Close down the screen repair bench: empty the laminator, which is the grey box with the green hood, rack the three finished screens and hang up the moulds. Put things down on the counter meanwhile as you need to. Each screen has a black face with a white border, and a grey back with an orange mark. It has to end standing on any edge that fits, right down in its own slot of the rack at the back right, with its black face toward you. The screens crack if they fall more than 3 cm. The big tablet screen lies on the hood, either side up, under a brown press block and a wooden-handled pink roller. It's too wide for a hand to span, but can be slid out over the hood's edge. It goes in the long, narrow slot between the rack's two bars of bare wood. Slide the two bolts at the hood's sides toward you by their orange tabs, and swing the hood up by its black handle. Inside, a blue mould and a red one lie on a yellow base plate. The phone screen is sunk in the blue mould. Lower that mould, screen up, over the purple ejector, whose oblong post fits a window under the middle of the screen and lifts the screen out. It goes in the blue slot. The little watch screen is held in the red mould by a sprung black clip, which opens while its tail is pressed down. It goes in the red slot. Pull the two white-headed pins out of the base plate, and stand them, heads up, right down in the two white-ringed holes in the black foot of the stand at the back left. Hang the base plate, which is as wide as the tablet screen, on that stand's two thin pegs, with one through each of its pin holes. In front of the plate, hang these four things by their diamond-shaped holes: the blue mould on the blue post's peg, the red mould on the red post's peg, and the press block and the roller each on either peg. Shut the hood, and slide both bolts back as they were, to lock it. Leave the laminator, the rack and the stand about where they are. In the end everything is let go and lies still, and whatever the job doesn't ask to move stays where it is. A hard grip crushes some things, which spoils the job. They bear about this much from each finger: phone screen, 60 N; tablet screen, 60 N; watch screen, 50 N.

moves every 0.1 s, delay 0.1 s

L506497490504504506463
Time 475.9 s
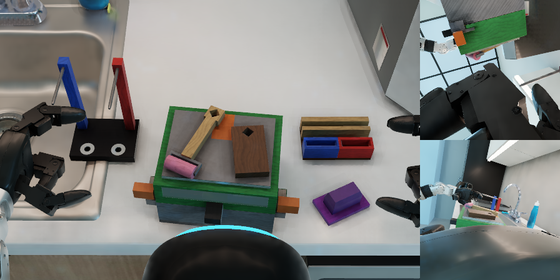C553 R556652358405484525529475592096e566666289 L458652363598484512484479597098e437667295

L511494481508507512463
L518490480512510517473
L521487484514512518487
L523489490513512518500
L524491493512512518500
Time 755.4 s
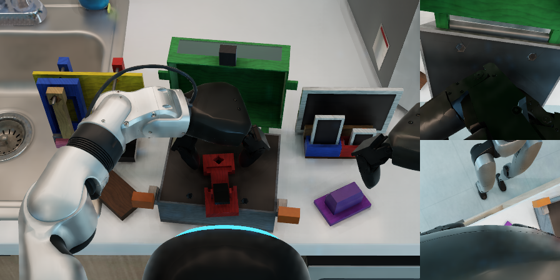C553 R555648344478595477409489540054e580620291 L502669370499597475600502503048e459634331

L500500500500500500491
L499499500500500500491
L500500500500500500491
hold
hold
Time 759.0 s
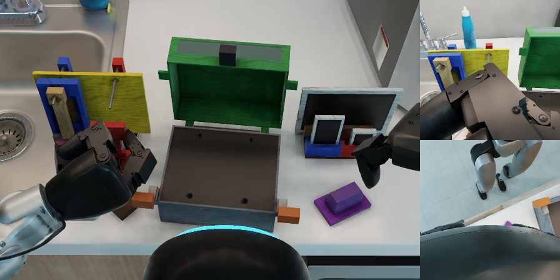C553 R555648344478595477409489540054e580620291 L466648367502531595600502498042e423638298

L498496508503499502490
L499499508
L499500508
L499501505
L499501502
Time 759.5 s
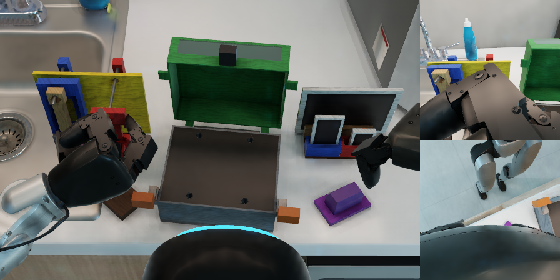C553 R555648344478595477409489540054e580620291 L466646371501527596600502499042e424641300

hold
hold
hold
hold
L500500500501500499490
L500500501
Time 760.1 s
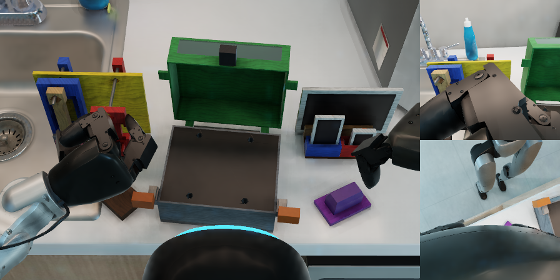C553 R555648344478595477409489540054e580620291 L466647371501527596600503499042e425641301

L499500502
L499500502501499499490
L500500502
L500499502
L499500503
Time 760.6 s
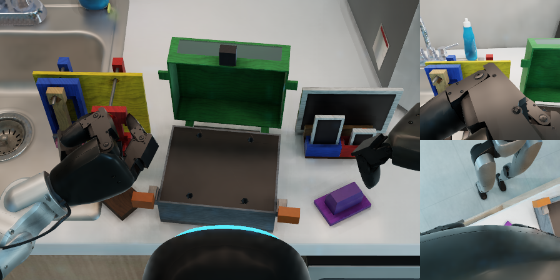C553 R555648344478595477409489540054e580620291 L466647372501526597600502499042e425642301

L500500503
L500499504
L501499504
L500500504
L500501504
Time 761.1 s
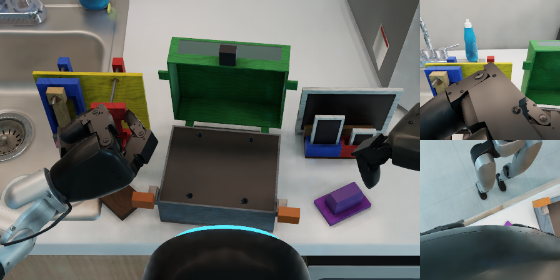C553 R555648344478595477409489540054e580620291 L466647373500525597600501499042e425642302

L501501504
L501500502
hold
hold
hold
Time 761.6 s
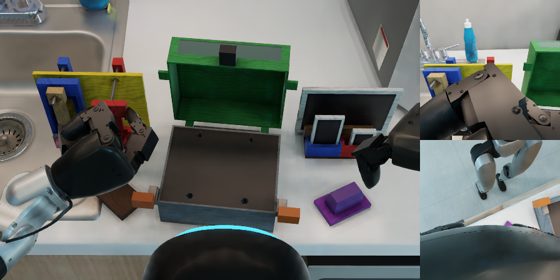C553 R555648344478595477409489540054e580620291 L466647374500525597600501499042e426643303

L501501505
L500501510
L499501514
L499502515
L499502515
L499502513
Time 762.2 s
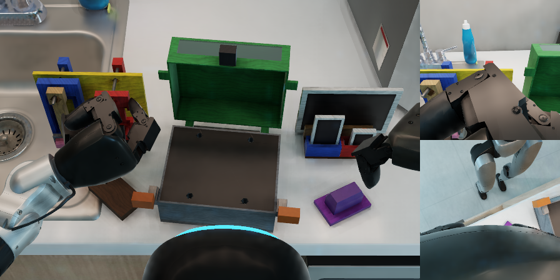C553 R555648344478595477409489540054e580620291 L467647379501525597600501499042e428644306

L498501510
L499501508
L500501508
L500500509
L500500507
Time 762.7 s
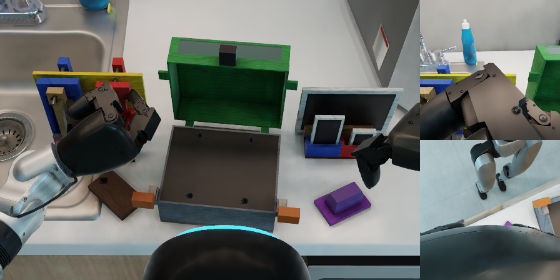C553 R555648344478595477409489540054e580620291 L466648383500526597600501499042e430645309

L500502505
L501503503
L501502502
Le500496503
Le500495502
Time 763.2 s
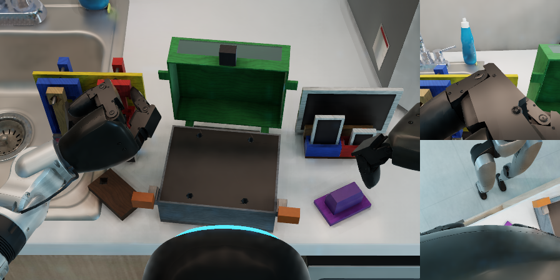C553 R555648344478595477409489540054e580620291 L466649385500526597600502499042e431646311

hold
hold
hold
hold
L499499500501500499519
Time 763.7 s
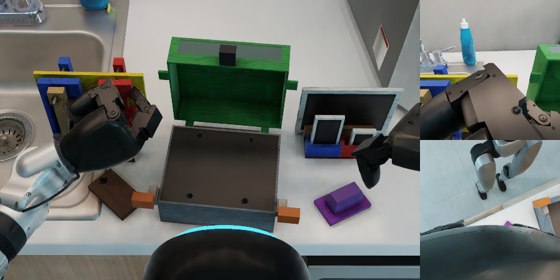C553 R555648344478595477409489540054e580620291 L467649385501525597600501499042e431645311

L499499500501500500519
L499498490501500500511
L500498480500500500509
L502497473501501500507
L505496472501502499506
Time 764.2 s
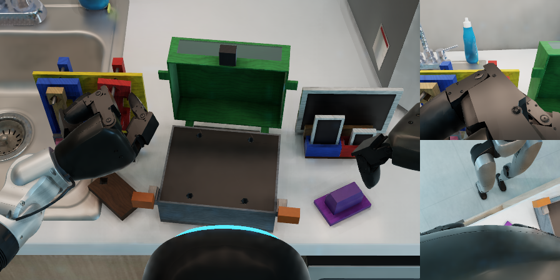C553 R555648344478595477409489540054e580620291 L465649381500526597600502500049e429644308

L506502479495498495514
L507509485489494491513
L506514489484492488511
L504516490482491489508
L502515490482492489507
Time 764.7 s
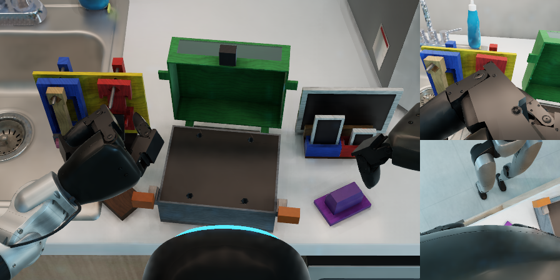C553 R555648344478595477409489540054e580620291 L466652374495538592599493508057e426642303

L501515489481492489506
L499514489481491489505
L499513489481491489505
L499513488482491489505
L499513488482492489505
